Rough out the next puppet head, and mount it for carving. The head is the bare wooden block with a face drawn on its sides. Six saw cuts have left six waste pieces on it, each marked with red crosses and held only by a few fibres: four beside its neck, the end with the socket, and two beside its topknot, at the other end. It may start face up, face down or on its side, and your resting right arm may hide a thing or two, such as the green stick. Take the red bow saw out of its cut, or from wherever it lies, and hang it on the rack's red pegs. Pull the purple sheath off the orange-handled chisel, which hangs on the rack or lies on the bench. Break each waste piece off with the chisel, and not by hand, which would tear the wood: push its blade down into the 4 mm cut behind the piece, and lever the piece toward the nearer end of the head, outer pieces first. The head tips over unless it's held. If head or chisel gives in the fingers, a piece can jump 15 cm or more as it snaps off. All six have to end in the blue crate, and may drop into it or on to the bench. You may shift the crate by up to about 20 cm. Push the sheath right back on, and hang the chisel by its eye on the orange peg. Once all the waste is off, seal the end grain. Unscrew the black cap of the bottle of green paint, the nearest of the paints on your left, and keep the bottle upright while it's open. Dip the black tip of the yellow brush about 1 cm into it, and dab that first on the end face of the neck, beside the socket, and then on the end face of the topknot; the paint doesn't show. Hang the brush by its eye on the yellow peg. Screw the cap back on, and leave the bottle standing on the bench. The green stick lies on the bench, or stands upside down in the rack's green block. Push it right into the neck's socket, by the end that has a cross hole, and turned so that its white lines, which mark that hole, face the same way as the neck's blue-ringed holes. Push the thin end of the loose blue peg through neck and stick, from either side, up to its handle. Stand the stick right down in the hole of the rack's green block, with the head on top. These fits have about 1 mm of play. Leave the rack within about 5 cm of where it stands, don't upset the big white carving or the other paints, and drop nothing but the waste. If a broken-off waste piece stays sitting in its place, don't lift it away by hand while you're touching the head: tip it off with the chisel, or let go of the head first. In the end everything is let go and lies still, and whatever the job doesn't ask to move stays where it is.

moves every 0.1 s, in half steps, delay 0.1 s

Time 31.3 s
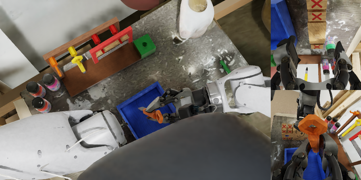C578 R508708280404516477472465589015e633664262 L481730264499600502414500448074e422619245

L499566496e530520523
L499572496e538518526
L492566497497500501500
L496562499
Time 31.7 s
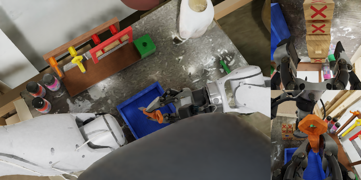C578 R508708280404516477472465589015e633664262 L481743264500600502415501448074e427623248

L499542497e526514515
L501524496e526496515
L497508501499502502460
L497502501499502502460
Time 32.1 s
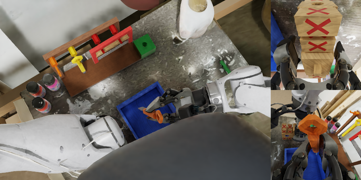C578 R508708280404516477472465589015e633664262 L481750263500600501415501448068e431626250

L499500502500500500460
L499500502500500500460
L499500502500500500460
L499500502500500500460
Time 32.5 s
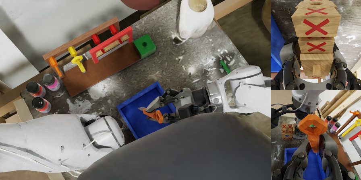C578 R508708280404516477472465589015e633664262 L481750263500600501415500448052e431625251

R514494490504494501490 L499470502
R530486479508486503490 L501440504499498497490
R524490485506490502490 L504452506
R529490482508488503490 L502464511493488489490e494462494
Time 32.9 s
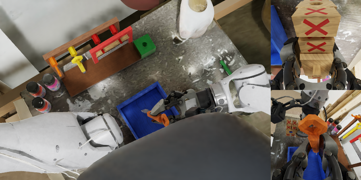C578 R511706277405515472468461587015e635661263 L481744264500600500415501447052e429621249

R542484470511480504490 L502462513485478482490e486460487
R529502482509484503490 L494462530486474480490
R509522499506492502490 L497472528486472478490
R497518503 L500478525484472478490
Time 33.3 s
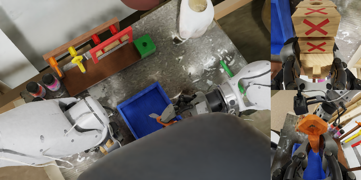C578 R517706273408515463460455580015e637657263 L481737266514599491424505435052e426615247

R495504502 L500478525482472477490
L500480523482472477490e488500492
L502482524484472480490e492500493
L500484523483472482490
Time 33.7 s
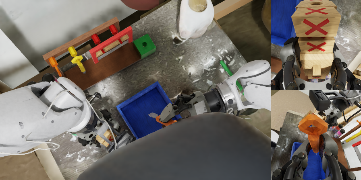C578 R517707274409515462460455580015e636659263 L483732270533593483440507420052e421616243

L503484522482472479490
L506486521482472479490
L507486522482472479490
L510486520482472479490e501512503
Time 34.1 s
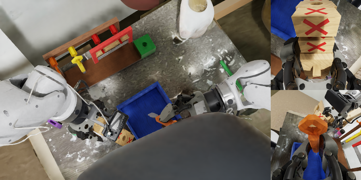C578 R517707274409515462460455580015e636659263 L484729273550584479458503409052e419619242

L510488520480472478490e506512506
L508492520481472483490
L508494520481472483490
L513494517479472480490
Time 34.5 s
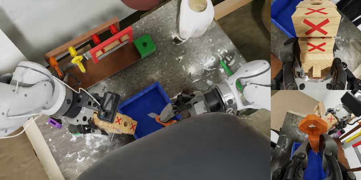C578 R517707274409515462460455580015e636659263 L486726277566573480477494403052e419623242

L514494520479472480490
L517494518479472480490e510520508
L519496519479472480490e512516508
L518502515481474483490
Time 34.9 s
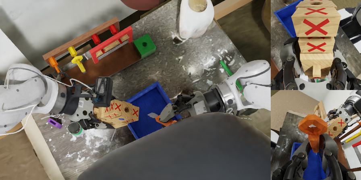C578 R517707274409515462460455580015e636659263 L490724281579559485496481402052e419628242

L521502513479472482490
L521506512477472482490
L523506512479472482490
L525504515478472484490e513520506
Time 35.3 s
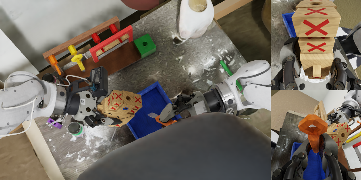C578 R517707274409515462460455580015e636659263 L494724285588547494512465407052e420633243

L525504513478474484490e515520507
L527506513478474484490
L527508513479472482490
L530510512479472482490
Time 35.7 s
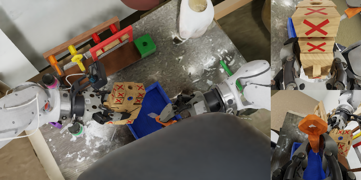C578 R517707274409515462460455580015e636659263 L499725289593536507526449418052e422637243

L530510512476474483490
L535510510476474483490
L537510510478474484490
L537512508478474484490
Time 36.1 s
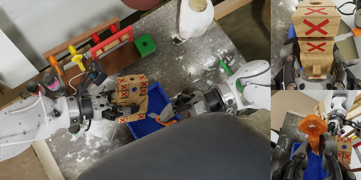C578 R517707274409515462460455580015e636659263 L504726293594527522535434434052e423643243

L537510508478472484490e499536485
L535508508478474484490e496538482
L529504508482478483490
L525504508487484489490
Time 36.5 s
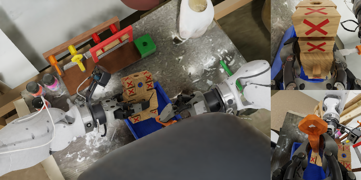C578 R517707274409515462460455580015e636659263 L511729296590523536539421452052e423648241

L516500503492492493490
L516498503494494494490
L515500505494490494490e498520489
L518500502492490493490e496522486
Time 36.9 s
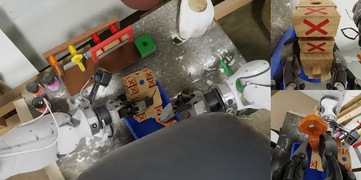C578 R517707274409515462460455580015e636659263 L513730297588521542539417461052e424651240

L516500503492490491490
L515500507492490493490
L513500505494492494490
L510496501498496495490
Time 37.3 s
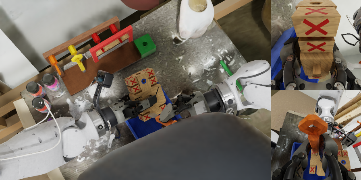C578 R517707274409515462460455580015e636659263 L515731298586520547538413468052e424654238

L506496500
L506494502
L506494502
L504496501
L504496501
L504496501
L504494501
L504494501
L504496501
L504496501
L504496501
L502496501
L502496501
L502496501
R500504500 L504496501
R499508502 L506496502
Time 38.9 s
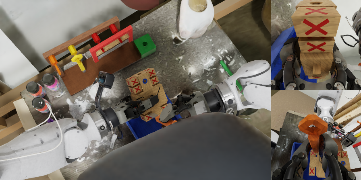C578 R517707274409515462460455580015e635659263 L516731298585520548537412470052e424655238

R496512505 L504496501
R494512504 L502498501
R492516506
R491520508
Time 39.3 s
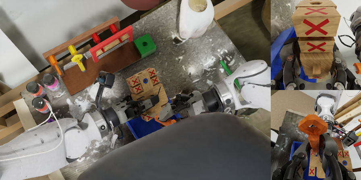C578 R516710275409515462460455580015e634662263 L516731298585520548537412470052e424655238

R489524509
R489524509
R493514502503488497490 L507500498497512503490e498500499
R498504495509478492490 L510504495492522506490e504494506
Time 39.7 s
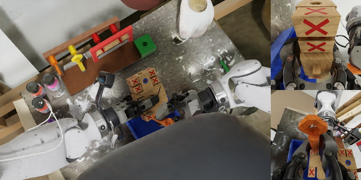C578 R515714276409516461458455579015e631666264 L517731298586520546537412469052e425655239

R496498499511476493490 L506502502491522508490
R494500498511476493490 L506504502490524509490
R495500496511478493490 L506504502492524510490
R495500496511478491490 L506504502492524510490
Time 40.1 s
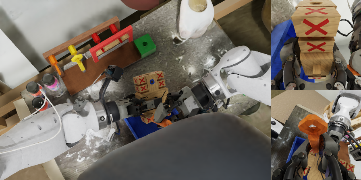C578 R514715274419524447443453567015e627668268 L519732296592528529536412470052e427653241

R498502495511478493490 L504504499493520508490e511504506
R498502493508480494490 L504502501494518506490e508510501
R498504489506486494490e487488525 L501500503494512504490
R499506483506488496490e492486523 L500500506496510505490
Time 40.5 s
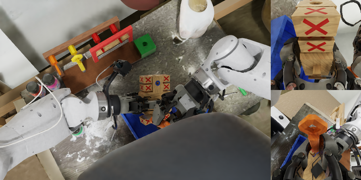C578 R514715273428531438432452555015e623668273 L520733294593534512536412470052e430653243

R508496477501496498490 L499496510502500501490
R515484475497506501490 L495494513505490498490
R521464488494520506490 L492496506506482494490e468518470
R526450498489528509490 L490494505512474489490e461526459
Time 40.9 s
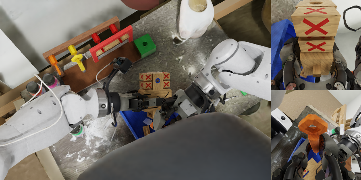C578 R515712270427530438433451556015e626665273 L520733296593534515537413469052e429653243

R523474501487526508490 L482492492505478491490
R515498499485524507490 L475496475498490499490
R509508499482524509490 L469496474497492501490
R509506499484522509490 L468496476497492501490
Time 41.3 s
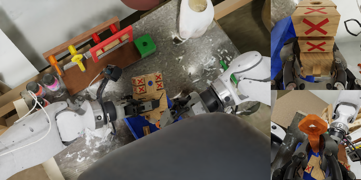C578 R517707270415518451449453572015e634658268 L516732294591530528538412471052e422654236

R511506499484522509490e512486489 L469496474497494503490
R511506498482522509490 L469494474497494503490e464492464
R510508497483522507490 L467494474497492501490e462494462
R510506497482522509490 L469494474497492501490
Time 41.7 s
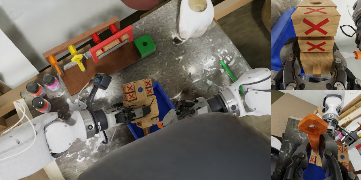C578 R518707271407506465465459584015e636656265 L510731289589532532541412474052e415652231

R503512497490512505490 L482498483
R497522497 L494500494
R492518504
R492516504
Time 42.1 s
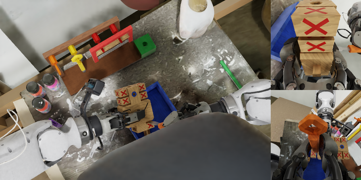C578 R519709271404501472473463589015e636658263 L507730287588533534542412476052e412651228

R490518505
R488522504
R487524506
R487524506
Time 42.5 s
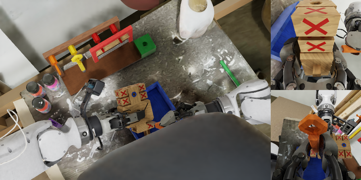C578 R517713271404502472473463589015e634662263 L507730287588533534542413476052e412651227

R494514504495510502490 L497498497505488498490
R499504504489520507490 L495498496511478493490
R505504498487524506490 L498500489510476491490
R506506496485526506490 L498500489509476492490
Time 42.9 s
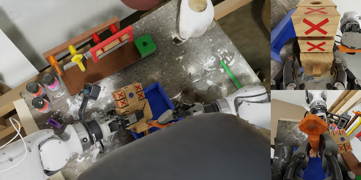C578 R515715273402497481483466592015e633665262 L505730287585529545543413476052e410653224

R506504496485524506490 L498500487509478492490
R506506496488522504490 L500500487511478493490
R506506496488520504490 L499500489509480492490e501534465
R506506494488518504490 L501500490507482492490e503534467
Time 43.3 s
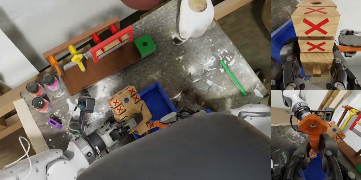C578 R516716274400492499501474597015e635665258 L504730285577521560543413476052e410658218

R510508489492514504490 L500498494506484494490
R512512483493512502490 L501498496506488496490
R516502478496502499490 L499498502503498499490
R518490472501492496490 L500496506497506501490
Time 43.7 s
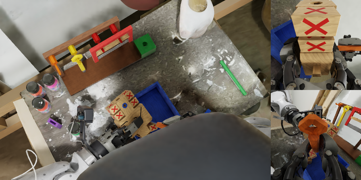C578 R518716272401489509511479597015e636665256 L504730284572516568542412476052e410663214

R517464482508480494490 L502498511492518506490
R514448490513472492490 L504498512487528508490
R502456518504478493490 L499496502482524504490
R490474535492486497490 L498492489477518500490
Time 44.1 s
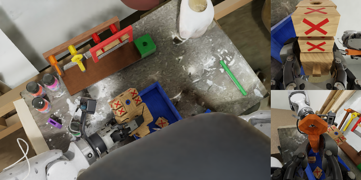C578 R521710268400493494496475597015e638658259 L505730284580524556541412478052e409658217

R482484540488490498490 L498496476472516501490
R479488544486492497490 L497494478475516500490
R479490542485492499490 L497498478475514500490e492484499
R481492542485492499490 L499502478475514500490e494488500
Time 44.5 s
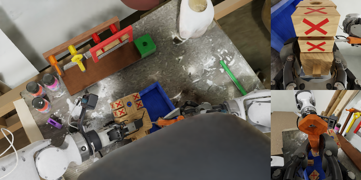C578 R518707275401494486487486598014e637658261 L505730279585533540540409492052e407652219

R481496542486492497490 L498502480475514500490
R483496538490494499490 L497506484477514500490
R487496527494496500490 L497504490485510501490
R488500521494496500490 L499506491487506500490
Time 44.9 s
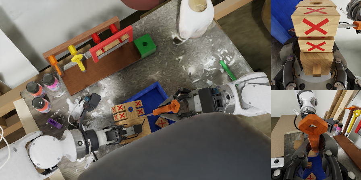C578 R515706282402494481481496598015e633663264 L505731275589539525539408504052e407650221

R489502520494496500490 L499506491487506500490
R491500520494496500490 L499508491489506501490
R492500516494498498490 L499506496491506501490
R493502515496498499490 L500506494491506501490
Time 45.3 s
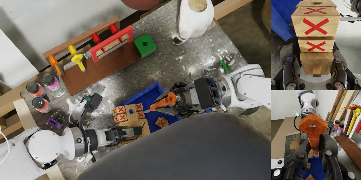C578 R513706285403493478478502597015e631665265 L505732273590541518539409510052e407650222

R495500509 L499502496494504500490
R494504504
R496508501
R498508499
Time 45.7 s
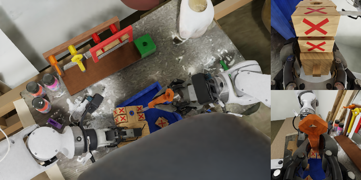C578 R512707286403493477477503597015e629667266 L505732272590541514539409513052e408649223

hold
hold
hold
R496504499
R494508498
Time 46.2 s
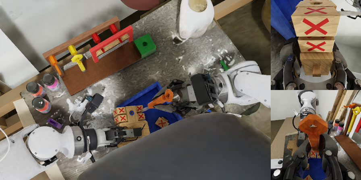C578 R512707286403493477477503597015e629667266 L505733272590541514540409513052e408649223

R494512498
R494514500
R492518499
R488522498
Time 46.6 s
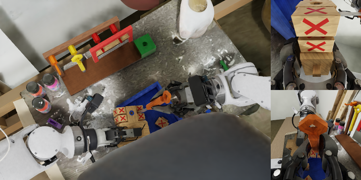C578 R511710286403493477477503597015e628669266 L505733272590541514540409513052e408649223

R488524498
R488522498
R494514498504490501490 L493498502496510501490
R500506500509478503490 L489496502492522499490
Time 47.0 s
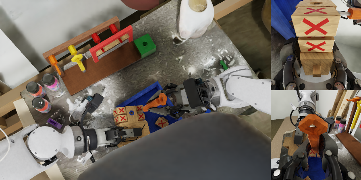C578 R509715285403493475475503597015e624673266 L505733271590541512540409513052e408649224

R502500507511476504490e469500540 L486494510491524497490
R501500509511476504490e468496544 L488494511491524497490
R502502507514476503490 L489494509491524497490
R501502509511478504490 L488494511492524497490
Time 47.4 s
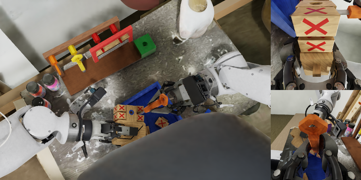C578 R510715284410493458458495591015e619673272 L502732271591540493540410513052e413650230

R501502509509480503490 L490496509492522497490
R502504511510482501490 L493498508492520497490
R503506516510486501490e469484540 L496498505495514496490
R503506522508490501490e469480540 L499498504494510498490
